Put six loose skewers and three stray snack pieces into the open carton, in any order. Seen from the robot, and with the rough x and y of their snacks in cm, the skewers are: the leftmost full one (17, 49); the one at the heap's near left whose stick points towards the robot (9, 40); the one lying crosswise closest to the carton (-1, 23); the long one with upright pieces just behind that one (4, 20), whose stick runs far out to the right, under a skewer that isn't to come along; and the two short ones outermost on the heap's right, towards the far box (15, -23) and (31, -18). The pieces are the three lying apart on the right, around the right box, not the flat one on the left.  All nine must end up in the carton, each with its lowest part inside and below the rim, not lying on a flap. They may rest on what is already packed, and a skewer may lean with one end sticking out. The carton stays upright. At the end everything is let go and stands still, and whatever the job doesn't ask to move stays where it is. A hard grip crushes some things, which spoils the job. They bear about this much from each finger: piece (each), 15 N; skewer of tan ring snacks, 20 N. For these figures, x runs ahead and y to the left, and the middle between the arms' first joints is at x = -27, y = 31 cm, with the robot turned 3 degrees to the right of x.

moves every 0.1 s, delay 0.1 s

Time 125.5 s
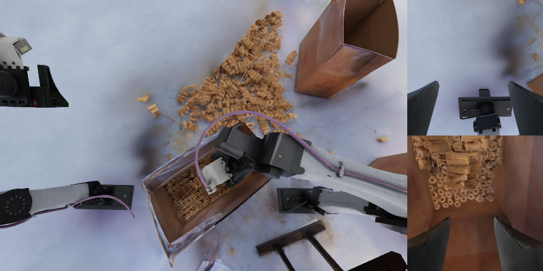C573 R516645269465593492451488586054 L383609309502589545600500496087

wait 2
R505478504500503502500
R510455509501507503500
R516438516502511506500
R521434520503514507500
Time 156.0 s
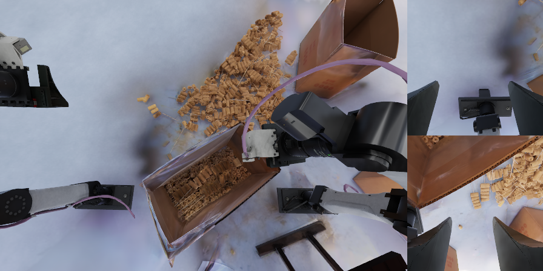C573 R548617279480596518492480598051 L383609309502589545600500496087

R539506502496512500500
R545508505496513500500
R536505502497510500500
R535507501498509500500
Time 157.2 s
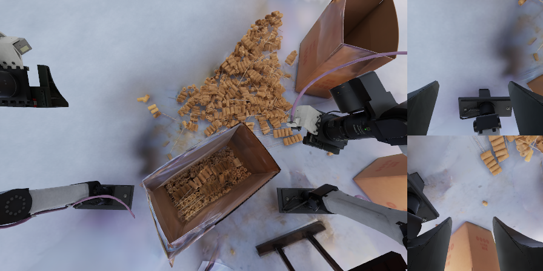C573 R584628287492598517531486594051 L383609309502589545600500496087

R530517502501509501500
R536520503501511500500
R527515501501508500500
R527516500500507500500
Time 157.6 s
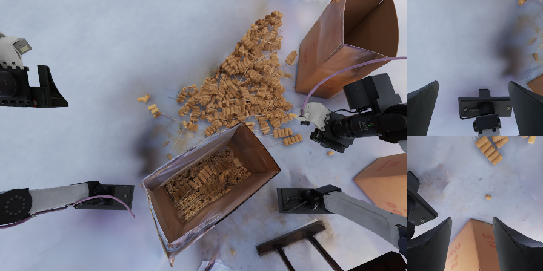C573 R594634289495598518543486589051 L383609309502589545600500496087

R530519501501509500500
R536522501501511500500
R527517499501508500500
R527517499501507500500
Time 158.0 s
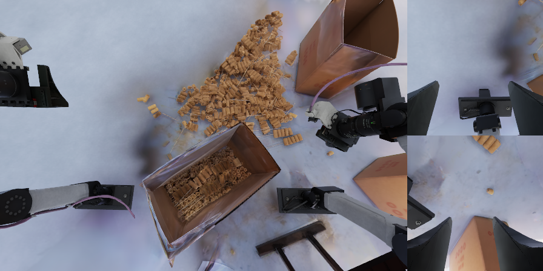C573 R605641290498598518553486584051 L383609309502589545600500496087

R529519500502508500500
R535523499502510500500
R526519498501507501500
R525520497500507501500
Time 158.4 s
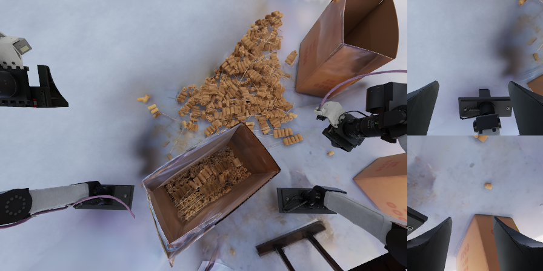C573 R615647292502598520562483577051 L383609309502589545600500496087

R527524498500508501500
R533528497500510501500
R525523496499508501500
R524522495500507501500
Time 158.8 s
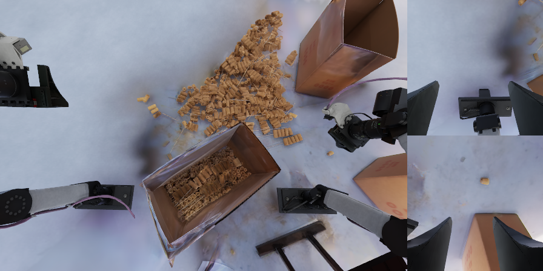C573 R625654292505598521570482569051 L383609309502589545600500496087

R526525496501508501500
R531529494501510501500
R523524494500507502500
R522524493500507502500
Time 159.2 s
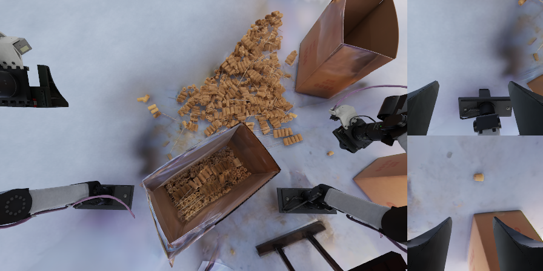C573 R635661292508597522577480561051 L383609309502589545600500496087

R524527495501507502500
R527532493501509502500
R519527492500507502500
R517528492500506502500
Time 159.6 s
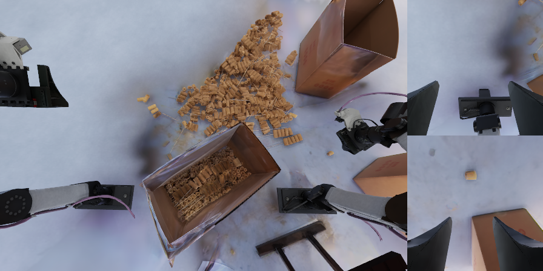C573 R645670292511597522582479553051 L383609309502589545600500496087

R517529493501505501500
R517532492501506502500
R512529491500505503500
R506518493500503503500
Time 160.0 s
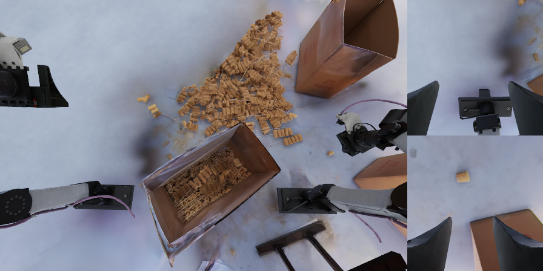C573 R652678291513597523585477548051 L383609309502589545600500496087

R501516494
R500516497
R499518496
R498516494500501502500
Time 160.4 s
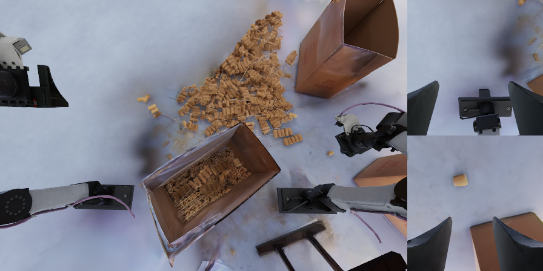C573 R653683291513597522586478546051 L383609309502589545600500496087

R498513494
R498512495
R499513495
R499513495
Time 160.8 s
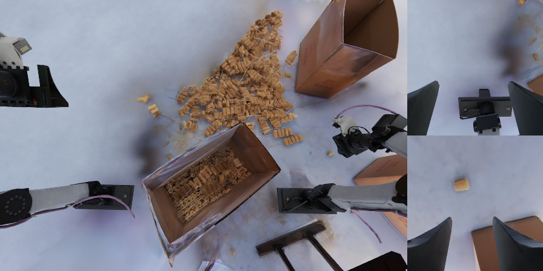C573 R653687291513597523586477546051 L383609309502589545600500496087

R499511494
R498508494
R498505495
R498504495
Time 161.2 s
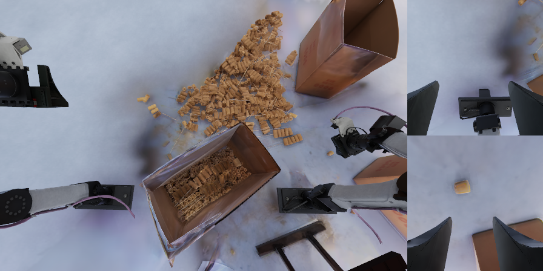C573 R653689291513597522586478546051 L383609309502589545600500496087

R498504495
R498504495
R499502497
R499501499
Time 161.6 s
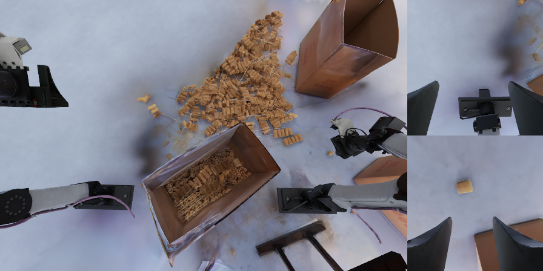C573 R653690290512597522586479546051 L383609309502589545600500496087

hold
hold
hold
hold
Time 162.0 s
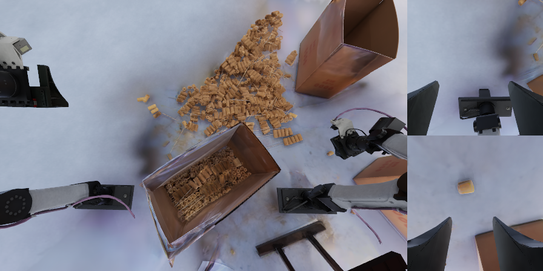C573 R653690290512597522586479546051 L383609309502589545600500496087

hold
R501510500497501503500
R502521500494501505500
R503527501493501506500
R507522506495501505500
R510515510497501503500
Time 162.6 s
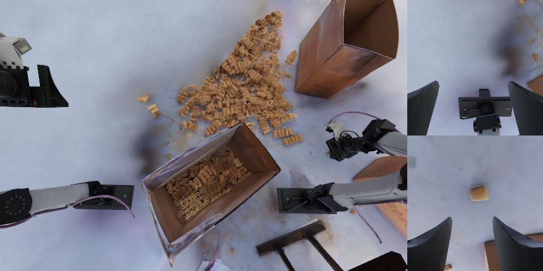C573 R651698287504599514588490547051 L383609309502589545600500496087

R509512511498500502500
R507510509499500501500
R506509508499500501500
R506508508499500501500
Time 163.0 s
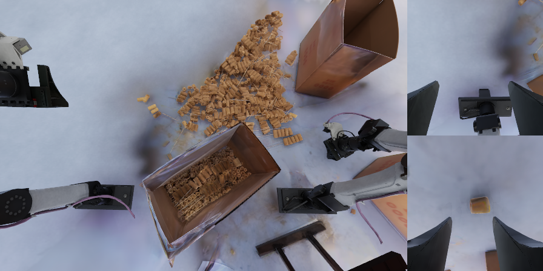C573 R652704288500600509588495547051 L383609309502589545600500496087

R507507509
R507503509500500500500
R507503509
R506504509500500500500
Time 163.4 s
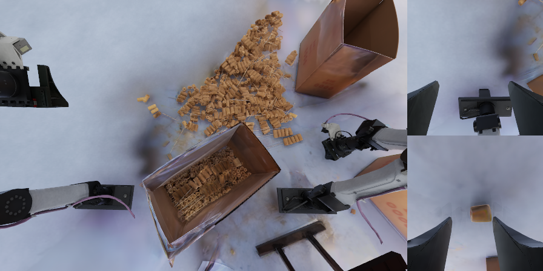C573 R652707288498600508588498547051 L383609309502589545600500496087

R505504507
R505504508499500500500
R506503508
R506501508
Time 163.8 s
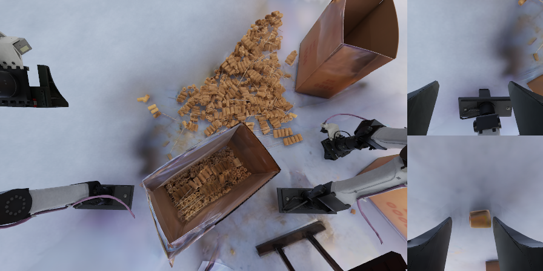C573 R652709288497600506588500547051 L383609309502589545600500496087

R505499507
R504499507
R504499506
R504499506
R503499505
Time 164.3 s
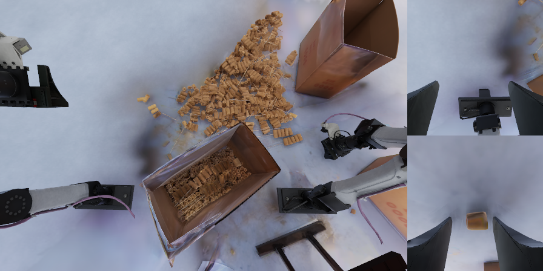C573 R653709289497600506588499547051 L383609309502589545600500496087

R502499503
hold
hold
hold
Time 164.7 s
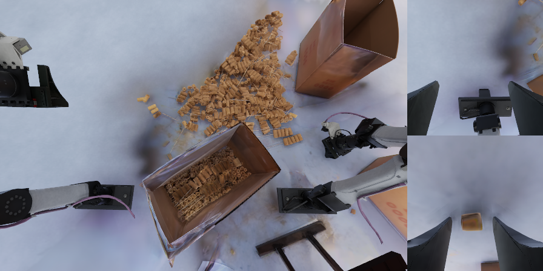C573 R654709290498600507589499546051 L383609309502589545600500496087

hold
R500500500500500500495
R500500500500500500495
R500500500500500500494
R500500500500500500494
R500500500500500500494
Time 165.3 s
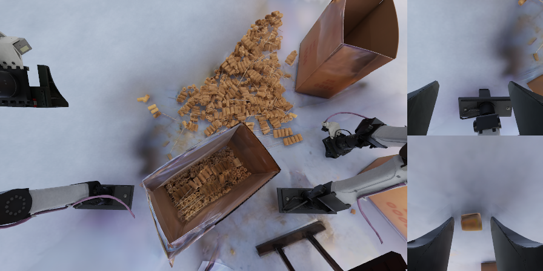C573 R654709290498600507589499546044 L383609309502589545600500496087

R500500500500500500494
R500500500500500500494
R500500500500500500494
R500500500500500500494
